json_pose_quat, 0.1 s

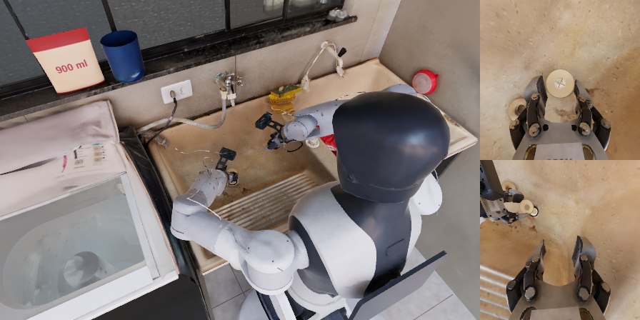R 525 -81 234, 51 21 -83, 42 -91 3, 53. L 569 84 76, 48 -57 -66, -76 -64 0, 55. Camera -223 436 1261, 56 -28 -78, -44 -90 0
{"right": {"position": [0.525, -0.081, 0.234], "rotation": [0.049, -0.935, -0.208, -0.283], "gripper": 0.053}, "left": {"position": [0.569, 0.084, 0.076], "rotation": [0.174, 0.827, -0.384, 0.373], "gripper": 0.055}}

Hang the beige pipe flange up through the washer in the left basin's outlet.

{"right": {"position": [0.528, -0.093, 0.256], "rotation": [0.050, -0.936, -0.212, -0.278], "gripper": 0.052}, "left": {"position": [0.568, 0.083, 0.052], "rotation": [0.170, 0.831, -0.387, 0.361], "gripper": 0.048}}
